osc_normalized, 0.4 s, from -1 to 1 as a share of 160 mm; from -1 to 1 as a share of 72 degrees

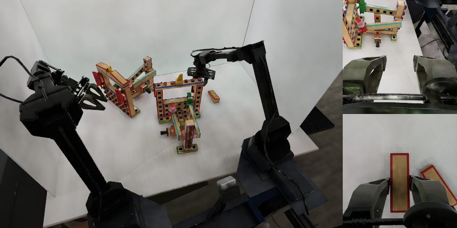R 530 -297 58, 13 -18 -97, -66 -75 5, 31. L 327 235 312, -38 -69 -62, -92 30 24, 44. Camera -220 190 828, 60 -24 -76, -38 -92 -1

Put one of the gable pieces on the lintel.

[-0.008, 0.335, 0.582, 0.002, 0.039, 0.340, 1.00, 0.000, 0.000, 0.000, 0.000, 0.000, 0.000, -0.30]
